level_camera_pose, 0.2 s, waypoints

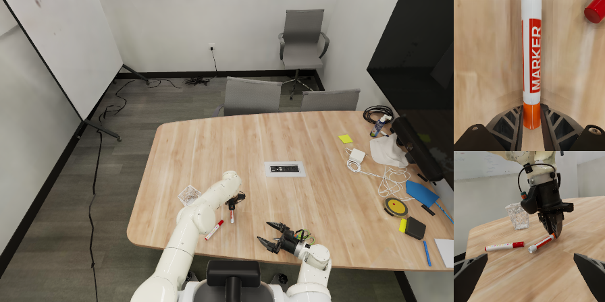R 161 1098 441, -84 12 53, 54 19 82, 89. L 4 1177 632, -1 100 8, -100 0 -4, 16. Camera 1196, -1 75 66, 100 2 0
R540775360416512553554519582089 L501794408499600508400500496016

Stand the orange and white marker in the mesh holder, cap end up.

L499786409501599514400501496000
